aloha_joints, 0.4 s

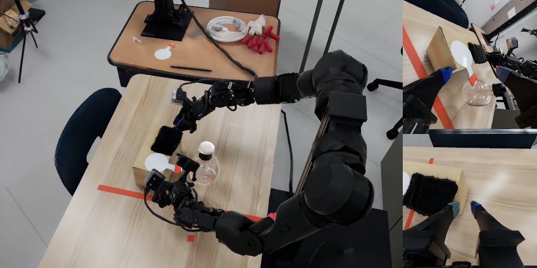R joints 30 31 -29 46 44 17 -22, 426 -235 90, 69 22 -68, 18 -97 -13, 21. L joints -33 -7 41 38 -67 -33 17, 392 -53 127, 50 -81 -29, -45 -53 72, 92. Camera 161 551 1076, 14 -61 -78, -98 -22 0
[-0.580, -0.116, 0.711, 0.661, -1.161, -0.568, 0.297, 1.00, 0.521, 0.539, -0.498, 0.796, 0.763, 0.295, -0.376, 0.23]

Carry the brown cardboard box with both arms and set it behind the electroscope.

[-0.592, -0.078, 0.732, 0.614, -1.152, -0.632, 0.277, 1.00, 0.533, 0.509, -0.517, 0.758, 0.767, 0.359, -0.340, 0.26]
